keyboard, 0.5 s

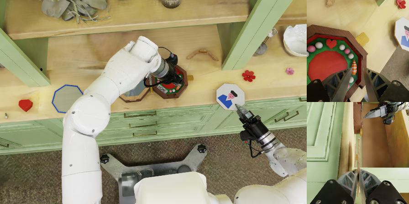R 379 1018 354, -57 -1 82, 1 -100 0, 3. L 105 975 444, 49 87 3, 70 -38 -60, 21. Camera 1233, 0 94 34, 100 0 0

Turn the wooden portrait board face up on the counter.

R> a8 f14 w5 q10 x3 L> x1
